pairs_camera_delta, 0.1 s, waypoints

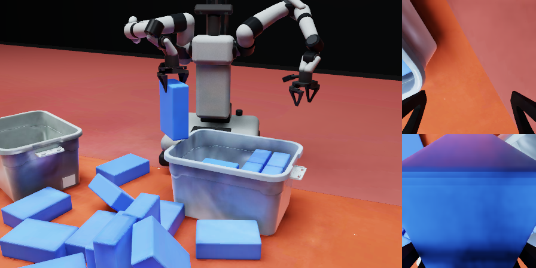R -109 -182 1595, 6 98 19, 90 -14 42, 67. L 450 -143 1732, 0 94 34, 76 -22 61, 89. Base. Camera 875, 0 -94 -34

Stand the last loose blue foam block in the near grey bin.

R: position x=+43 y=-1 z=-2 rotation rx=-0.4 ry=-7.6 rz=-3.2 grip=-41 | L: position x=+0 y=+0 z=+0 rotation rx=+0.2 ry=+0.3 rz=+0.5 grip=-1 | base forward=+0 left=+0 turn_left=+0.0
